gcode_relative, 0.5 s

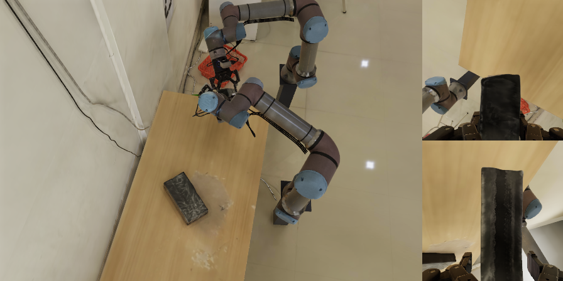R 408 70 911, -35 80 -49, -91 -16 38, 73. L 418 156 971, -23 -56 -80, 92 16 -37, 49. Camera 429 1062 2343, 3 -45 -89, -100 -8 1

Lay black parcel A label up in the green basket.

T1 G91 G1 X-0.4 Y-0.1 Z-0.2 A0.1 B0.1 C0.0 S8.2
T2 G91 G1 X0.0 Y0.0 Z0.0 A0.0 B0.0 C0.0 S8.2
